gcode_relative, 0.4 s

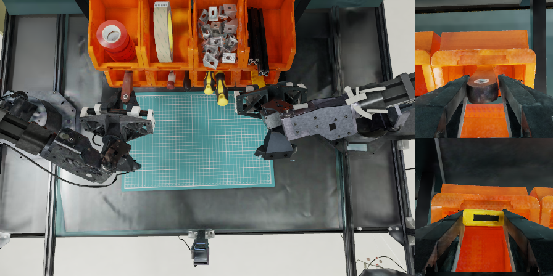R 45 -147 190, 59 4 -81, -10 100 -2, 33. L 28 175 188, 86 -3 -50, 5 100 1, 25. Camera -179 0 798, 17 -3 -99, -1 -100 3

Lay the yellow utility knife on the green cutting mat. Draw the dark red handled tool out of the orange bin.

T1 G91 G1 X-92.7 Y-11.2 Z12.9 A0.8 B-8.3 C0.3 S0.0
T2 G91 G1 X-99.8 Y5.5 Z20.0 A0.0 B-3.7 C0.0 S0.0
